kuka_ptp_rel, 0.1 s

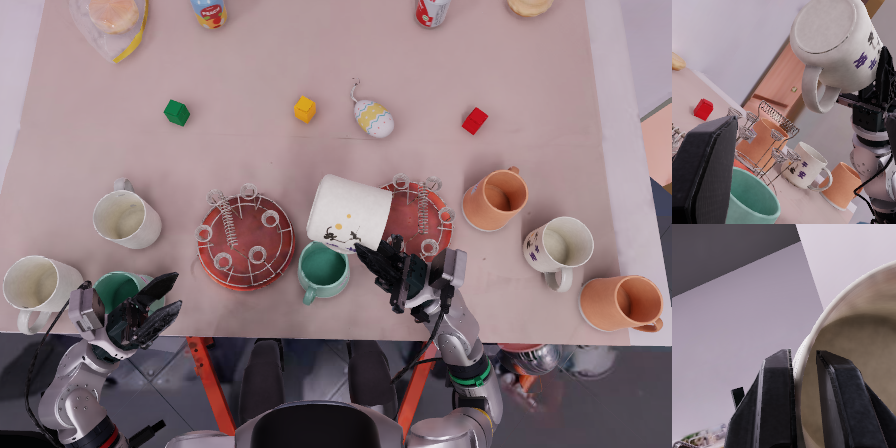R joints -16 -31 2 -36 78 9 26, 254 -55 308, 39 67 63, 92 -29 -27, 9. L joints 12 41 49 -17 -86 56 -58, 211 202 224, 57 -77 29, -74 -32 59, 54. Camera 137 -5 853, 26 -3 -97, -2 -100 2

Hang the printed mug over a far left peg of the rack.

R: PTP_REL {A1 -1.29, A2 3.35, A3 3.27, A4 0.36, A5 -0.58, A6 0.03, A7 -2.10}
R: GRIP(0.0)
L: PTP_REL {A1 -0.70, A2 -0.87, A3 -1.01, A4 0.22, A5 0.21, A6 -0.37, A7 -0.99}
L: GRIP(54.8)
